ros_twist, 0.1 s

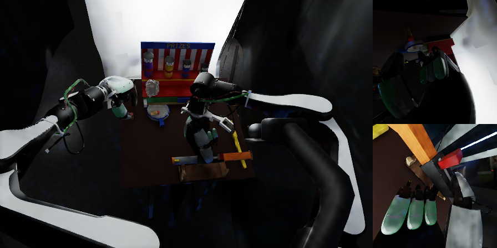R 269 -49 99, -89 35 -30, -32 2 95, 29, tips 45 99 68, 47 45 73, 21 76 6, 35 73 -11, 48 72 -25. L 495 177 73, -27 -66 -70, 92 -40 3, 36, tips 31 -102 74, 31 -39 76, 20 -73 13, 36 -71 1, 49 -73 -16. Camera -34 159 800, 52 -20 -83, -16 -98 13

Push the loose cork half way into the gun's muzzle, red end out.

right_twist: {linear: {x: -0.014, y: 0.000, z: -0.004}, angular: {x: 0.00, y: 0.00, z: 0.08}}
right_gripper: {position: 0.000}
right_thumb: {thumb_x: 0.000, thumb_y: 0.000, thumb_z: 0.000}
right_index: {index_x: 0.000, index_y: 0.000, index_z: 0.000}
right_middle: {middle_x: 0.000, middle_y: 0.000, middle_z: 0.000}
right_ring: {ring_x: 0.000, ring_y: 0.000, ring_z: 0.000}
right_little: {little_x: 0.000, little_y: 0.000, little_z: 0.000}
left_twist: {linear: {x: 0.011, y: 0.009, z: -0.010}, angular: {x: 0.04, y: 0.04, z: 0.08}}
left_gripper: {position: 0.042}
left_thumb: {thumb_x: 0.000, thumb_y: 0.000, thumb_z: 0.000}
left_index: {index_x: 0.000, index_y: 0.000, index_z: 0.000}
left_middle: {middle_x: 0.000, middle_y: 0.000, middle_z: 0.000}
left_ring: {ring_x: 0.000, ring_y: 0.000, ring_z: 0.000}
left_little: {little_x: 0.000, little_y: 0.000, little_z: 0.000}
